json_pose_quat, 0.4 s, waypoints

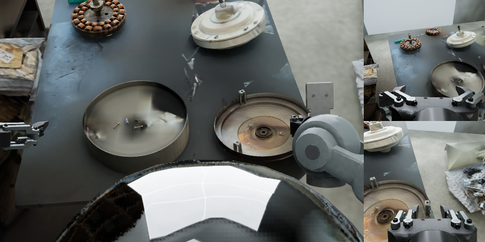R 681 -199 67, 74 -13 -66, -8 -99 11, 45. L 546 328 227, 80 -21 -56, -26 -97 -1, 101. Camera -12 -1 866, 65 7 -76, 5 -100 -5
{"right": {"position": [0.681, -0.199, 0.067], "rotation": [0.065, 0.910, -0.014, 0.408], "gripper": 0.045}, "left": {"position": [0.546, 0.328, 0.227], "rotation": [0.055, 0.876, -0.120, 0.464], "gripper": 0.101}}

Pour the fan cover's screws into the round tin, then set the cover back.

{"right": {"position": [0.646, -0.191, 0.116], "rotation": [0.061, 0.910, -0.014, 0.411], "gripper": 0.101}}
